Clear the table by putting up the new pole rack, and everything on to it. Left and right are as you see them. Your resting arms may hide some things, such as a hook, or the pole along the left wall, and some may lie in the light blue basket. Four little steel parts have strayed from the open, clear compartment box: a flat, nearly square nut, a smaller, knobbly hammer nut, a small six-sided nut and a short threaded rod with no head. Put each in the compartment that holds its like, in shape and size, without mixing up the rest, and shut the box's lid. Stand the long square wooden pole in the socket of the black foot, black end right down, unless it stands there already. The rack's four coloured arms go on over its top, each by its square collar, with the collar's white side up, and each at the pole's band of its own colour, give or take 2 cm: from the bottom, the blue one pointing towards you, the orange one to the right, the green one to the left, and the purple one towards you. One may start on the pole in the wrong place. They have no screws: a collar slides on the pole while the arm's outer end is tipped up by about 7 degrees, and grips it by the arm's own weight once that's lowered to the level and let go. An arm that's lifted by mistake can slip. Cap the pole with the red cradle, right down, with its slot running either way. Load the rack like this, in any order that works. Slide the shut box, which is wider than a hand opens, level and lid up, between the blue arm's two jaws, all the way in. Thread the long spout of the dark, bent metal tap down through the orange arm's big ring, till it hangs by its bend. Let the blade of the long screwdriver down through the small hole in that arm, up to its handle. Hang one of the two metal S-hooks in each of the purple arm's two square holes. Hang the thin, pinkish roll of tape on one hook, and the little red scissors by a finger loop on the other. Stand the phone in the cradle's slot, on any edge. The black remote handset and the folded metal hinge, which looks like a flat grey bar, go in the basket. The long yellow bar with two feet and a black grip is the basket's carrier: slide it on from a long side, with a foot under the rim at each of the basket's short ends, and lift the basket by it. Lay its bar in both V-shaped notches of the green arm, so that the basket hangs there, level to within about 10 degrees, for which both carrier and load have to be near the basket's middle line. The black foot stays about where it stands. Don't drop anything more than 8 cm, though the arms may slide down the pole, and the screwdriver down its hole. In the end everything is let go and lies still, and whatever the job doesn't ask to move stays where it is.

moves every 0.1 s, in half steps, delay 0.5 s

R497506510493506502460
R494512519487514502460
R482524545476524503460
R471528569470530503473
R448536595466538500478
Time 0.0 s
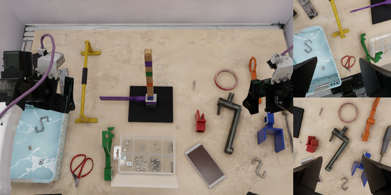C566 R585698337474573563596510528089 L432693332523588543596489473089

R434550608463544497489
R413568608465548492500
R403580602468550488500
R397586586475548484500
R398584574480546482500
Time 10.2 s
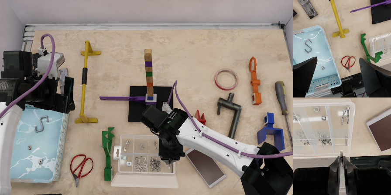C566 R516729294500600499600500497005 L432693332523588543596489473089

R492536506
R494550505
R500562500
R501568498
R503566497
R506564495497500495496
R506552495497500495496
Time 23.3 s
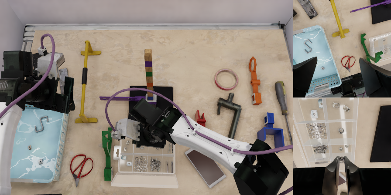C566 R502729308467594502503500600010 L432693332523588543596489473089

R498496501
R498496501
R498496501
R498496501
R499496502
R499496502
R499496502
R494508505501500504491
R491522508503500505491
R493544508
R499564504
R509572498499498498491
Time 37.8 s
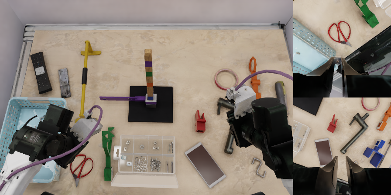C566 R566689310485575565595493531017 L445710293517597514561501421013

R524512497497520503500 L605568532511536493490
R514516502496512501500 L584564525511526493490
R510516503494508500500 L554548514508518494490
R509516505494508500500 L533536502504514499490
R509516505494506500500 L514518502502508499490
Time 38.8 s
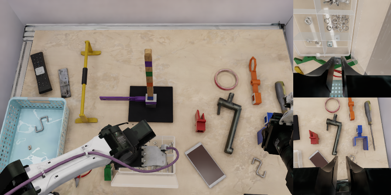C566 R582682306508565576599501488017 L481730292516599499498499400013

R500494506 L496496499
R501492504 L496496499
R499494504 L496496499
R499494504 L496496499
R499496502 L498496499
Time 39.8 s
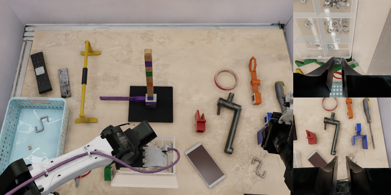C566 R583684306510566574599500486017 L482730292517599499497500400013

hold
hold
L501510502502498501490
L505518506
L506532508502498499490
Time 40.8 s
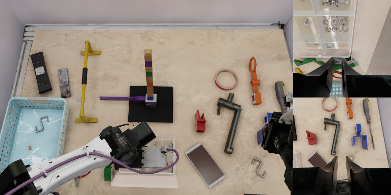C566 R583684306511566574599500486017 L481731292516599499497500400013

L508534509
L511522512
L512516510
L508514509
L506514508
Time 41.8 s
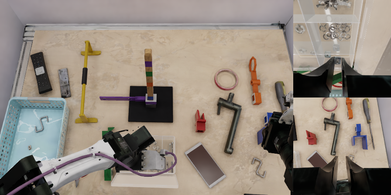C566 R583684306511566574599500486017 L481740292517599501497501400013

hold
hold
hold
L500500500500500500514
L500500500500500500507
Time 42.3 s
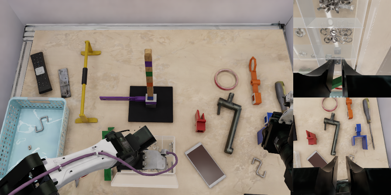C566 R583684306511566574599500486017 L481742293516599501497501400013

L498500499500500500506
hold
hold
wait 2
L495490494498500501500
L492482491496500505500
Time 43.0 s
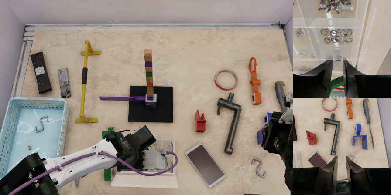C566 R583684306511566574599500486017 L481742293516599501497501400020

L490462491496500505500
L490440493
L498420499
L505406504
L509414505504498493500
L507430504504498493500
L501452502
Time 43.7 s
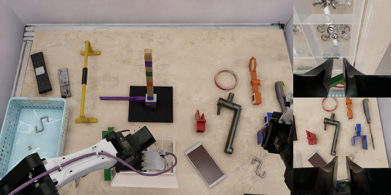C566 R583684306511566574599500486017 L479741291513599498496499400020

L500466500
L504472501
L506472502
L507472504504498495500
L507472504504498495500
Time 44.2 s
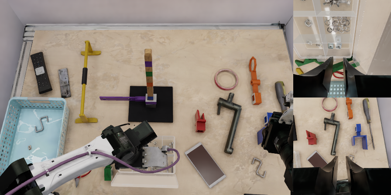C566 R583684306511566574599500486017 L481730292515599500496500400020

L507474504504498495500
L505482504
L502492501
hold
hold
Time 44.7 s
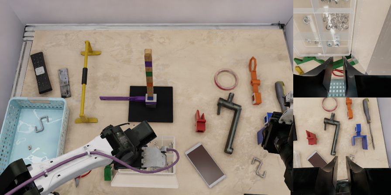C566 R583684306511566574599500486017 L480729292514599499496500400020

hold
hold
hold
hold
hold
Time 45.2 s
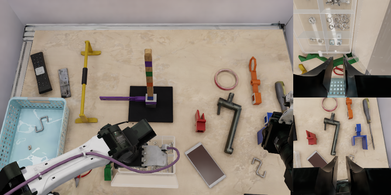C566 R583684306511566574599500486017 L481726293516599501497501400020

L499504502
hold
L500504500
L489498495499500502508
L476492491498498501508
L448478480497492503507
L422464468497488503500
L386456449497478503500
L357458432494470505500
L336470428493452504500
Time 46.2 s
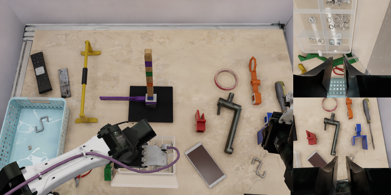C566 R583684306511566574599500486017 L481726293516599501497501400027

L326480431493436504500
L344496462496418501500
L366508487496410499500
L395520517496406499500
L412526536497404497500
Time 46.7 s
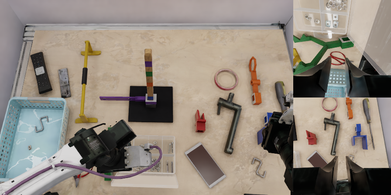C566 R583684306511566574599500486017 L464716287520598506511504401028

L416526544497406495500
L416524550502404492500
L406524549506404493500
L401522544510406495500
L387528543514406496500
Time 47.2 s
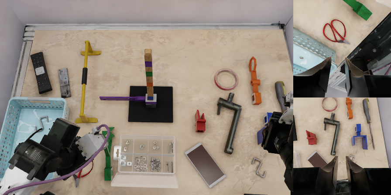C566 R583684306511566574599500486017 L439714288516597519565504425028

L374534546516406496500
L367552554515414498500
L365566562515424500500
L389572558511444499500
L405570551508458500500
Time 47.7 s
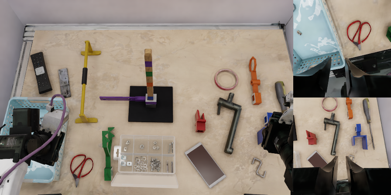C566 R583684306511566574599500486017 L420715297503596529598503480028

L437556535508474502500
L456546520506482502500
L476530510504490501500
L487522502502494501500
L496518499
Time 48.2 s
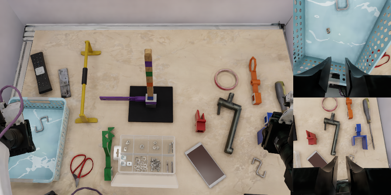C566 R583684306511566574599500486017 L397725305490595530596501528028

L499516498
L499516496
L499516496
L500514494
L499510496
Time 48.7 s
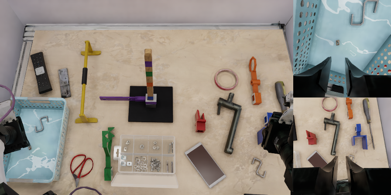C566 R583684306511566574599500486017 L391729308488594531594501535028

L501506498
hold
hold
hold
hold
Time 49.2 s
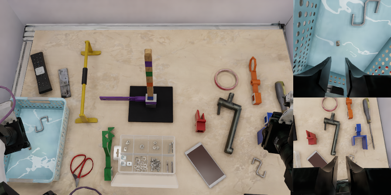C566 R583684306511566574599500486017 L391730307487594531594501535028

L496508505502500501500
L492516512503502503500
L489534517
L487548521505504504500
L488554519503504503500
L490552520503504503500
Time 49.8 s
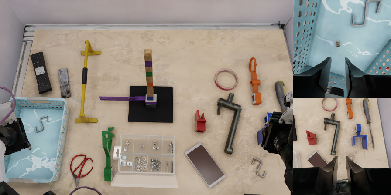C566 R583684306511566574599500486017 L391731307487594532593501535028

L490538518
L493528515503504503500
L495512511
L495502511
L497498510
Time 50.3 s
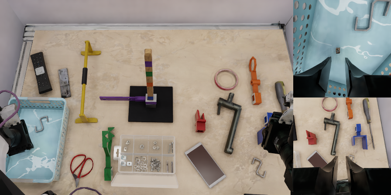C566 R583684306511566574599500486017 L391741308488595530593500535028

L498498508
L498500506
L499500504
hold
hold
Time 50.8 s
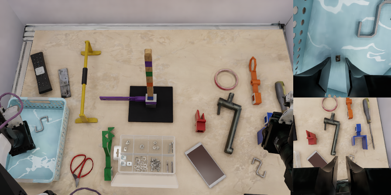C566 R583684306511566574599500486017 L390744309488594531593501535028

L499500502500502500472
L500500500500502500472
L500500500500500500482
L500500500500500500493
L500500500500500500493
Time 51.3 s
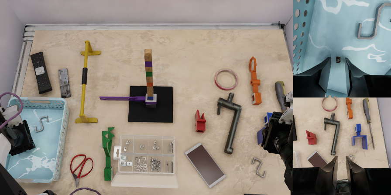C566 R583684306511566574599500486017 L389744310487594532594501535028

L500500500500500500493
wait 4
L504488493496500499493
L508478486493500496493
L519452491493508496493
L528426496490516497493
L560404522494542500493
L590396542493566502493
L625400537491586503493
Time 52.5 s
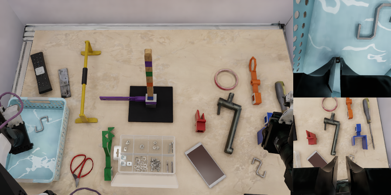C566 R583684306511566574599500486017 L390744310488594532594501534008

L641406524485594502493
L649406499484594504493
L646400485484596504493
L643398463486596504493
L636398449486596504493
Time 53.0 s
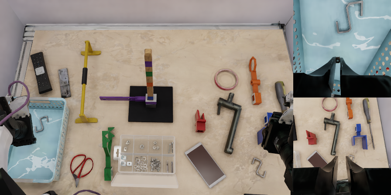C566 R583684306511566574599500486017 L401732316496596529600503507008

L628400428488596505493
L622398413488596507493
L611402402490596505493
L602404397492596506493
L608432411495594503493
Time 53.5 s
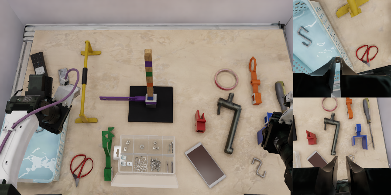C566 R583684306511566574599500486017 L431717318509597521583504445008

L620458427498592501493
L623520472501574498493
L622572511499554496493
L599610540499528496493
L580626553500512494493
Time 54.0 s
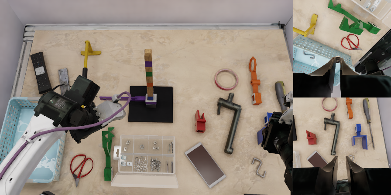C566 R583684306511566574599500486017 L456701306515598510533505406008

L558612543500504494493
L547594533500502492493
L532566518500502492493
L519548506497502495493
L513524500497502495493
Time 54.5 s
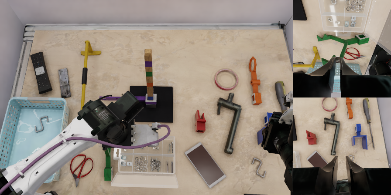C566 R583684306511566574599500486017 L476715305514599503499503400008

L510510495495500494493
L505502491495500496493
L502500488495500496493
L500500487494500498493
L500500487494500498493
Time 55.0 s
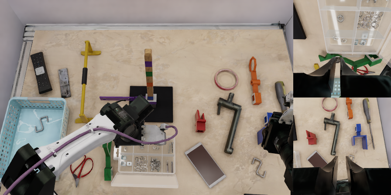C566 R583684306511566574599500486017 L480729310515599503498503400008

L499500489
L499500489
L498500493
L497498495
L497498495
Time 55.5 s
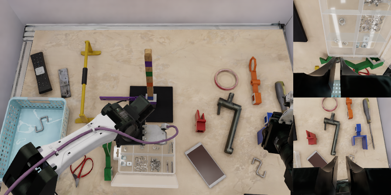C566 R583684306511566574599500486017 L481730310516599503498504400008

L497498497
L497498497
hold
hold
hold
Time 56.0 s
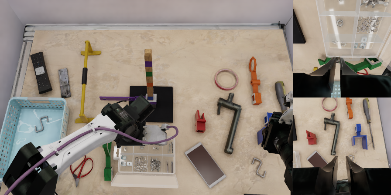C566 R583684306511566574599500486017 L481730309517599501497502400008

hold
L503506503
L505516506503500497493
L507530506
L510542509504500495493
L513544512506502495493
L516548515506502495493
L513548512
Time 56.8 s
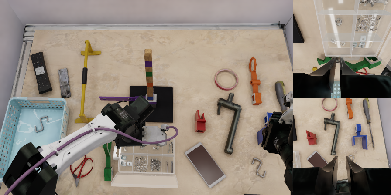C566 R583684306511566574599500486017 L481730308516599501497501400008

L510546509501502498493
L510532509
L512518510
L512512510
L510510509
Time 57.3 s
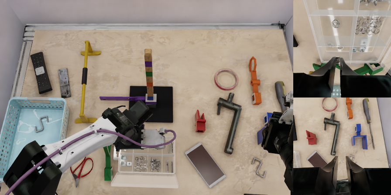C566 R583684306511566574599500486017 L480737308516599501497501400008

L508510507
L507510506
L507510506
L503506503
L501504502
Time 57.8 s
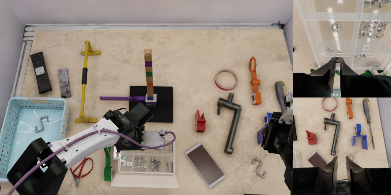C566 R583684306511566574599500486017 L480740308516599501497501400008

hold
hold
hold
L500498500500500500514
L500500500500500500507
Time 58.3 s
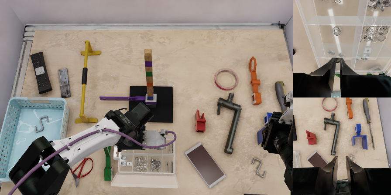C566 R583684306511566574599500486017 L481741308517599501497501400008

L500500500500500500506
hold
hold
hold
hold
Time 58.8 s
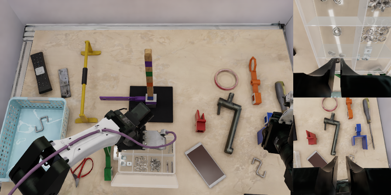C566 R583684306511566574599500486017 L481741309517599501497501400018

L495490496499500502500
L492482493497500503500
L490462491
L490440491496498505500
L496420499
L505402506505498497500
L507410511508498494500
L506422508508498494500
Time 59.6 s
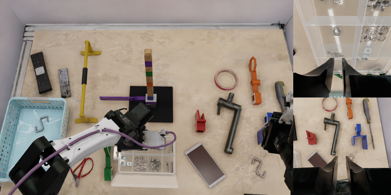C566 R583684306511566574599500486017 L480741308516599499496500400015

L503444505506498495500
L501458504
L501466504
L503466505506498495500
L505466506506498495500
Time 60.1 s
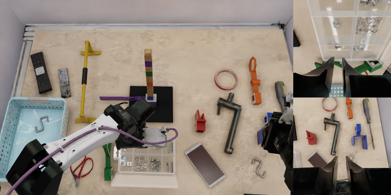C566 R583684306511566574599500486017 L481732308516599499496500400015

L507466506506498495500
L506468508506498495500
L503478505506498495500
L499490502
hold
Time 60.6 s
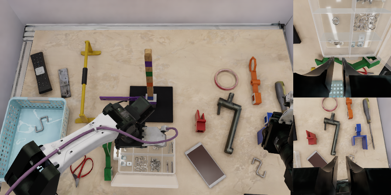C566 R583684306511566574599500486017 L480731308515599498496499400015

L496506499
L496508499
L496508499
L498508499
L498508499
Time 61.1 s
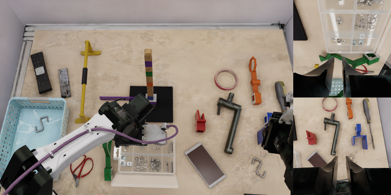C566 R583684306511566574599500486017 L481726309518598501497502400015

L498508499
L498508499
L498506499
L498506499
R487500515501490502535 L498506499
R475500528503482503535 L498506499
R448504555507460506527 L498506499
R426506580510444507500 L499504502
R392516601516422511500
R364526612519404512500
R344536610525392516500
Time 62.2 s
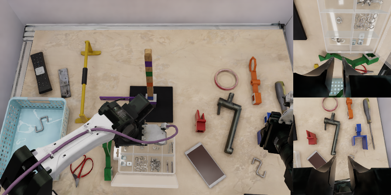C566 R583684307509566574599501488050 L481726308517598501497502400015

R334536607532386518500
R329538603537384522500
R325536598544384526500
R323538595547384531500
R326548588547386533500
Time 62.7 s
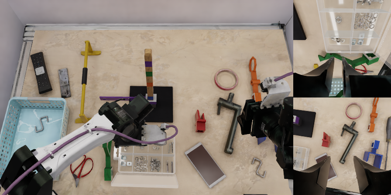C566 R567689322474564572596507528052 L481726308517599501497502400015

R336560572546394535500
R347556565549400538500
R371548541547416539500
R391546522541428537500
R423536500529446529500
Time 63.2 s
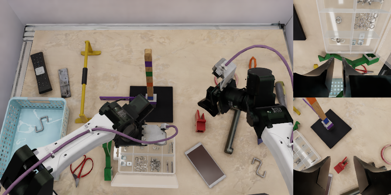C566 R538704342426549545558513581052 L481727308517599501497502400015

R443526494520460523500
R466506490514474515500
R478492489511482512500
R483490487506486508500
R485492487504488507500
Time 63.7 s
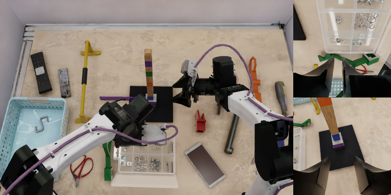C566 R517722352405530512515506599052 L481727308517599501497502400015

R487494488500490506500
R488498486501492504500
R489500486499492504500
R493502489
R498504493
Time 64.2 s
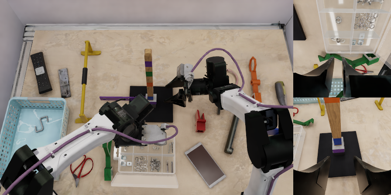C566 R514723353403525507507500600052 L481727308517599501497502400015

R501504498
hold
hold
hold
R493504504
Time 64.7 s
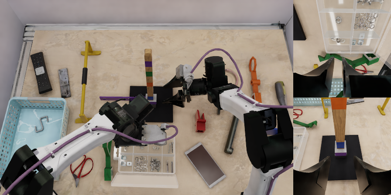C566 R512722351402522503503499600052 L481727308517599501497502400015

R484508506500504500500
R471516506
R460522507
R458528506
R460532507499508498500
R462532509499508498500
R464530510499510498500
R468530509497508497500
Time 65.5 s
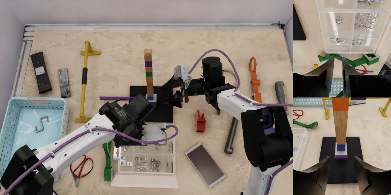C566 R508723351402520501500498600052 L481727308517599501497502400015

R472526508497508497500
R484514512499508498500
R493504515501510498500
R499496516502510499500
R499496516502510499500
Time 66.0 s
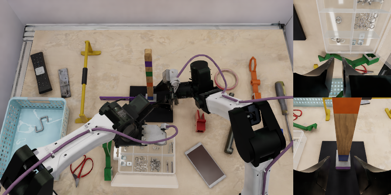C566 R500729350402521499499499600052 L481727308517599501497502400015

R500498515502508499500
R500498515501508498500
R501498511501508498500
R500498508
R501498504
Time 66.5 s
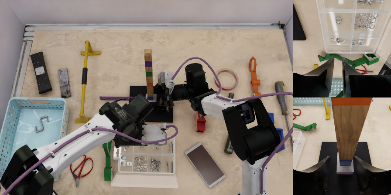C566 R498731349402521499499500600052 L481726309517599501497502400015

hold
hold
R499498496
R499498496
R499498496
